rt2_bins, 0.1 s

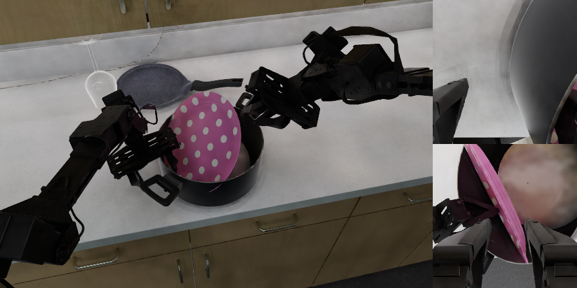R 522 -184 209, 53 42 -74, -24 -76 -61, 30. L 549 13 39, 4 -22 -97, 19 -96 22, 68. Camera 48 7 709, 64 -16 -75, -25 -97 0

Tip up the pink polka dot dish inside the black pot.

0 132 131 123 128 128 128 143 128 128 128 128 128 128 0
